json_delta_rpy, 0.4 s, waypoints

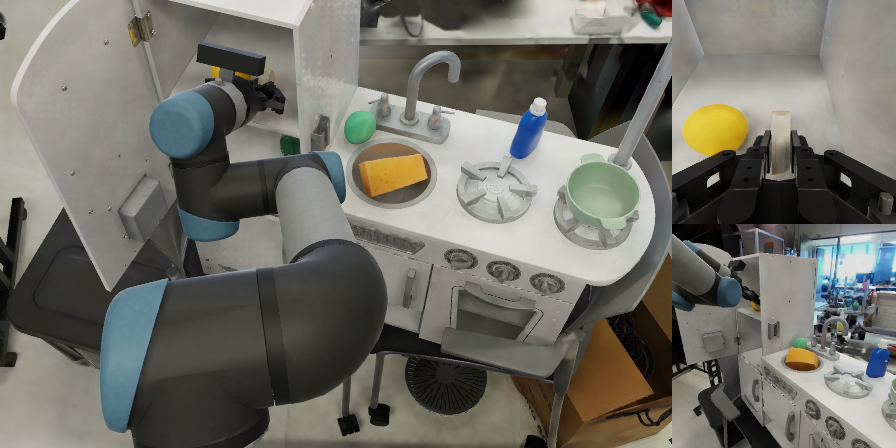R 831 230 294, 80 -21 -56, -26 -97 -1, 15. Camera -8 61 1138, 57 3 -82, 6 -100 0

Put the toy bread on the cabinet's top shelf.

{"arm": {"position": {"x": 9.6, "y": -8.0, "z": -11.9}, "rotation": {"roll": 0.0, "pitch": -0.1, "yaw": -0.1}, "grip": 0.04}}
